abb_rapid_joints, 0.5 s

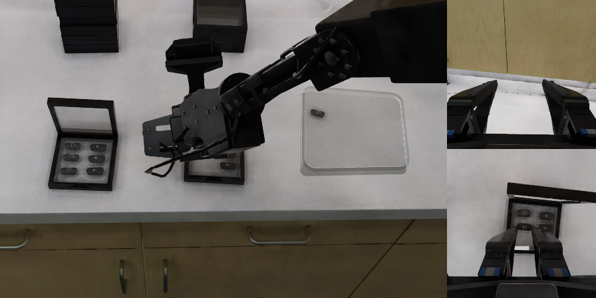R joints 32 43 17 -64 24 93, 430 -122 36, 45 -17 -88, -12 -99 12, 20. L joints 5 -57 66 1 -16 0, 292 313 488, 99 7 10, 7 -100 -2, 65. Camera 1 0 701, 53 -19 -83, -21 -97 9
T_ROB_R: MoveAbsJ [31.8,42.9,17.3,-63.6,23.8,93.4], vmax, fine, tool0;
T_ROB_R: g_MoveTo 20.3;
T_ROB_L: MoveAbsJ [4.7,-57.0,65.7,0.8,-15.8,0.3], vmax, fine, tool0;
T_ROB_L: g_MoveTo 65.2;

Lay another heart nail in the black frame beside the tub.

T_ROB_R: MoveAbsJ [31.8,44.0,16.8,-65.2,23.4,95.0], vmax, fine, tool0;
T_ROB_R: g_MoveTo 15.2;
